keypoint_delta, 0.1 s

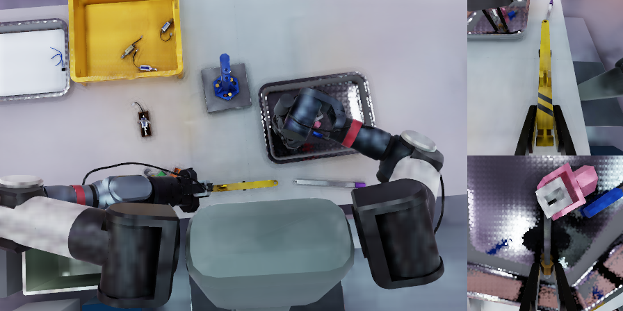R 165 1123 198, -4 100 -3, 50 0 -87, 18. L -81 1093 23, 71 70 6, 9 -1 -100, 20. Camera 1138, 0 99 11, 100 0 0

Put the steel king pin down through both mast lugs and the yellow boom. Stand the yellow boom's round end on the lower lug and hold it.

R492489508509500485492500516 L477465523498501528499501488
